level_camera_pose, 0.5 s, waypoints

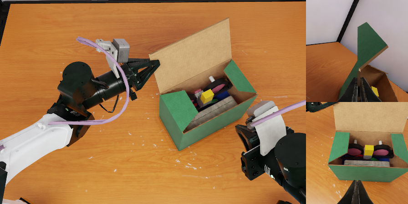R 165 573 183, -39 57 72, 88 0 48, 0. L -8 603 356, 88 0 47, 42 -46 -78, 2. Camera 850, -2 92 40, 100 2 0
R541643296461557572588500548000 L498651339588500547542454422002

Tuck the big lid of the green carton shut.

R541646296462558572588500547000 L499651339588500547541454421000
